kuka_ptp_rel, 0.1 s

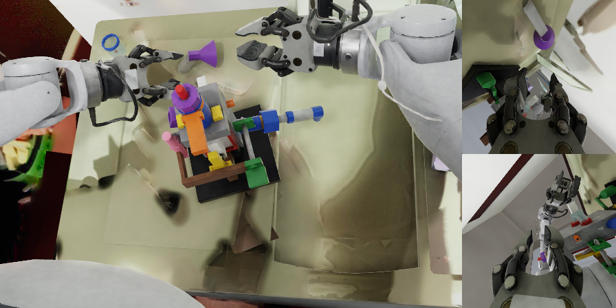R joints -37 -56 32 -63 70 20 56, 492 -32 224, 14 99 -8, -59 2 -81, 22. L joints 29 -47 -5 -75 -97 15 -13, 514 113 100, 44 -70 -56, 79 2 61, 40. Camera 105 -205 847, 31 25 -92, 11 -97 -23

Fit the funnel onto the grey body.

R: GRIP(21.7)
L: PTP_REL {A1 -0.67, A2 -0.86, A3 -0.67, A4 0.28, A5 -3.12, A6 2.63, A7 4.05}
L: GRIP(40.9)
